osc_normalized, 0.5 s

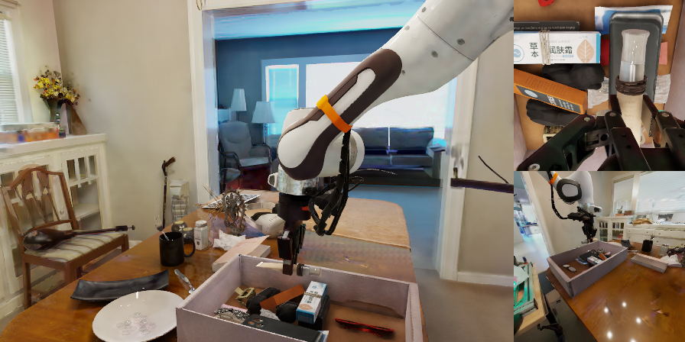R 475 -118 182, 3 8 -100, -10 99 8, 25. Camera 197 548 539, 47 -86 -19, -88 -48 -1

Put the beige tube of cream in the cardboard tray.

[0.049, 0.137, -0.375, 0.014, -0.006, 0.024, 1.00]
